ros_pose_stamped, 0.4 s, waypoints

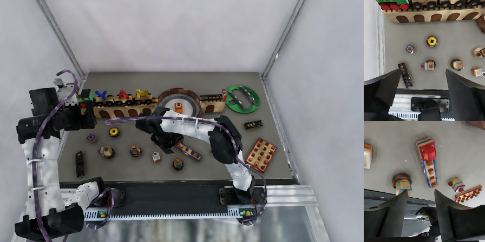R 201 -16 99, 23 -19 -95, 64 -71 30, 51. L 229 337 271, 70 -1 -71, 0 -100 1, 84. Camera -184 -23 902, 54 -2 -84, -2 -100 2
right_pose: {position: {x: 0.2012, y: -0.0163, z: 0.0987}, orientation: {x: 0.921, y: 0.359, z: 0.074, w: 0.134}}
right_gripper: {position: 0.0508}
left_pose: {position: {x: 0.2294, y: 0.3368, z: 0.2708}, orientation: {x: 0.925, y: 0.004, z: 0.379, w: 0.005}}
left_gripper: {position: 0.0837}

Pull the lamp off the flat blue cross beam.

right_pose: {position: {x: 0.2568, y: -0.0191, z: 0.0780}, orientation: {x: 0.887, y: 0.463, z: -0.001, w: 0.006}}
right_gripper: {position: 0.0518}
left_gripper: {position: 0.0844}
